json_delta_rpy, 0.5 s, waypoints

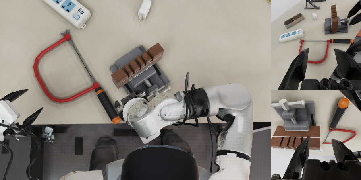R 219 68 108, 45 29 -85, -58 82 -3, 43. L 180 275 193, 67 -55 -50, -71 -66 -22, 49. Camera 59 37 934, 21 1 -98, 6 -100 0

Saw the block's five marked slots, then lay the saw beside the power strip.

{"right": {"position": {"x": 3.4, "y": 0.3, "z": 3.8}, "rotation": {"roll": -0.4, "pitch": -0.8, "yaw": -1.0}, "grip": 0.54}, "left": {"position": {"x": -0.2, "y": 0.2, "z": -0.7}, "rotation": {"roll": -0.2, "pitch": 0.1, "yaw": 0.2}, "grip": 0.61}}
